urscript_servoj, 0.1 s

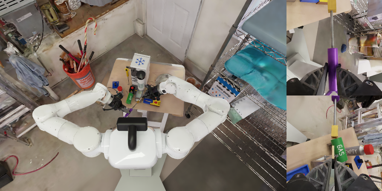R joints -10 -36 -10 -101 3 -28 35, 387 -33 120, -1 72 -69, 44 63 65, 2. L joints 8 -21 16 -115 -120 57 -7, 258 67 128, -28 -70 -65, -41 -53 75, 16. Camera -152 -43 1199, 45 0 -89, 2 -100 0
servoj([-0.1801, -0.6220, -0.1780, -1.7574, 0.0486, -0.4895, 0.6190]) # right
rq_move(250) # right
servoj([0.1335, -0.3733, 0.2782, -2.0100, -2.0934, 0.9874, -0.1290]) # left
rq_move(206) # left

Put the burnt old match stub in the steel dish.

servoj([-0.1750, -0.6254, -0.1741, -1.7550, 0.0546, -0.4932, 0.6208]) # right
rq_move(255) # right
servoj([0.1335, -0.3733, 0.2782, -2.0100, -2.0934, 0.9874, -0.1278]) # left
rq_move(255) # left
